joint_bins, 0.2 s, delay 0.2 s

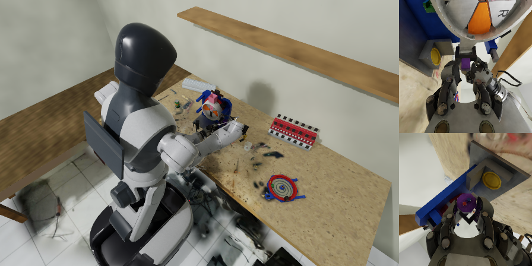R joints -58 -105 108 -82 -45 50 63, 559 -108 133, 56 55 -62, -70 -8 -71, 43. L joints 71 -98 -39 -60 -1 -18 41, 488 -67 133, 99 -17 1, -2 -2 100, 20. Camera -269 -590 1164, 47 43 -77, 67 -74 0

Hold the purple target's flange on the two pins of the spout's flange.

128 128 128 128 128 128 128 0 128 128 128 128 128 128 128 0
